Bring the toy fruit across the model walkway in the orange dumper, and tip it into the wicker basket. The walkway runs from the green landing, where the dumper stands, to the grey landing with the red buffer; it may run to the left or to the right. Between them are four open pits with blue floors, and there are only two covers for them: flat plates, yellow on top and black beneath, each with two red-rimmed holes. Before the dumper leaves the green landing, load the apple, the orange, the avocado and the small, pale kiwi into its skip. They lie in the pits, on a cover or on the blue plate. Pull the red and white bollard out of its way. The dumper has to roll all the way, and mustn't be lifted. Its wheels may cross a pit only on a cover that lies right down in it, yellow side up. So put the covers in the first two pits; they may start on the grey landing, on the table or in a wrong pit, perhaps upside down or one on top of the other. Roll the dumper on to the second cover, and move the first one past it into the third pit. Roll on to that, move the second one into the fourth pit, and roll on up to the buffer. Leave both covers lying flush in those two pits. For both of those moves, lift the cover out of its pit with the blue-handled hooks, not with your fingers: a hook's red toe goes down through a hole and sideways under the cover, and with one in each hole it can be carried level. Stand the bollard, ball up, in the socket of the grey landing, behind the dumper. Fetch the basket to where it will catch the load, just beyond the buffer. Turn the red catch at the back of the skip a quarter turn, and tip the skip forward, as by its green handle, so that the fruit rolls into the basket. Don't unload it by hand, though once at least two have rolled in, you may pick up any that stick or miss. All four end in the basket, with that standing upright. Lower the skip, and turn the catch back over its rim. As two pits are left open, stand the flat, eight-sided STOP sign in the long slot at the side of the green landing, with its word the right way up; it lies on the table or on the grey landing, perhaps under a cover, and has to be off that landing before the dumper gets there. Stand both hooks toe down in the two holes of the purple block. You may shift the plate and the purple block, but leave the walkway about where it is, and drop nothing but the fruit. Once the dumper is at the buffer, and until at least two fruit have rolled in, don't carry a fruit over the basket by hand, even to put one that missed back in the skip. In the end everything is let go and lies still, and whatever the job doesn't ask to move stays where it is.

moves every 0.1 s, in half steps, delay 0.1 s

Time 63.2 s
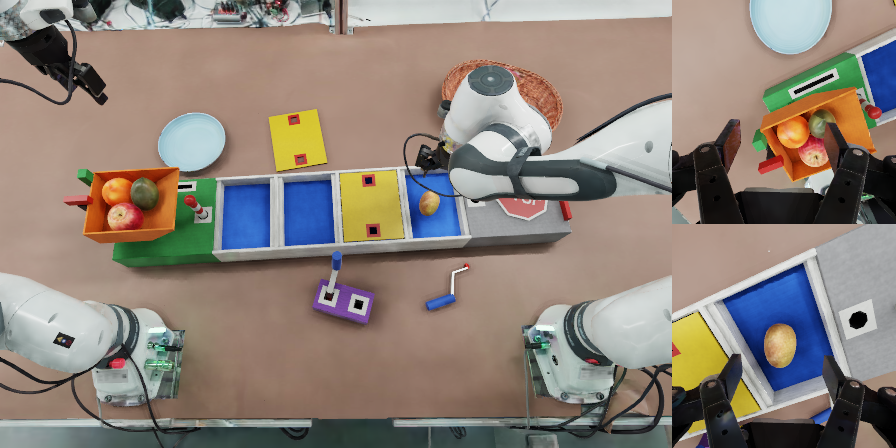C570 R557718358501600498594499467074e622587281 L372662379500600500592500462068e359586260

R489516476 L504498498
R489518478
R489518478502504502500
R490520480
R494518484
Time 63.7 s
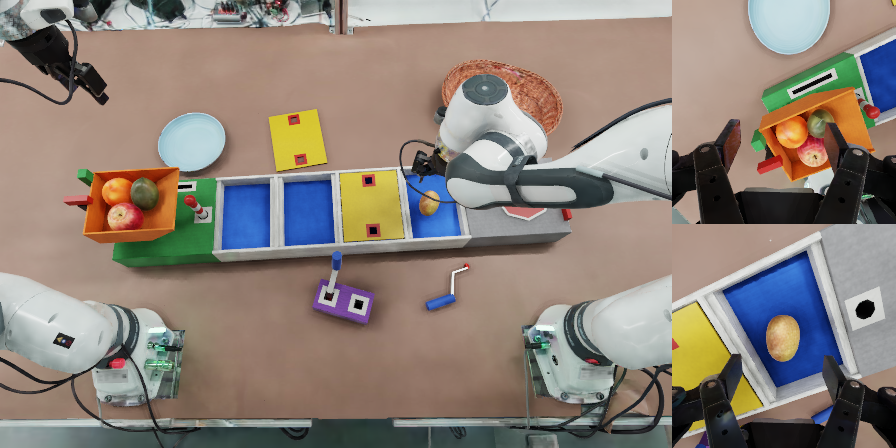C570 R555719355501600499594499466074e622587281 L373661379500600500592500461068e359586260

R496516486
R496514490
R496512490
R496512490
R496512490
R496512490
R496512490
R498510492
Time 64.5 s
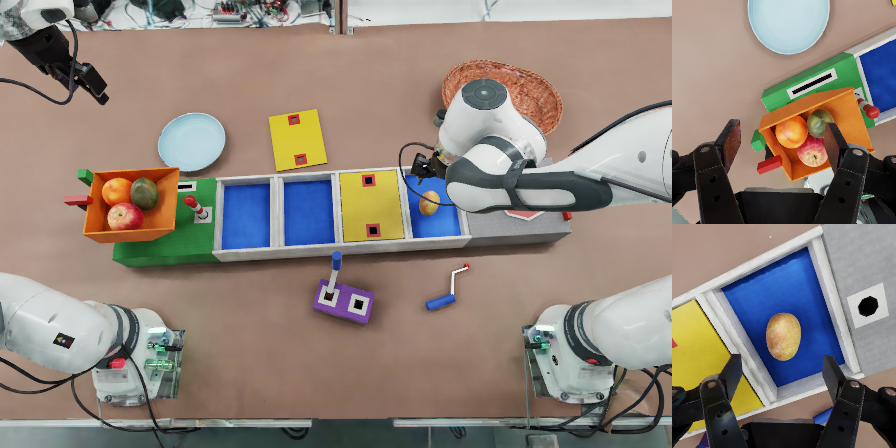C570 R555720354500600499594500466074e622587281 L373661379500600500592500461068e359586260

R498508494
hold
hold
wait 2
R500524500
R500548498
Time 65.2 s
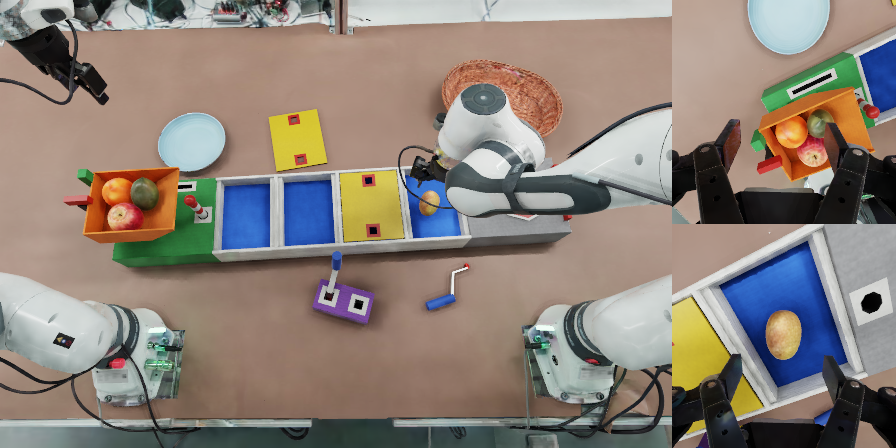C570 R555721353500600499594500465074e621587283 L373661379500600500592500461068e359586260

R500566498
R502576500
R502556502
R502550506
R504540508
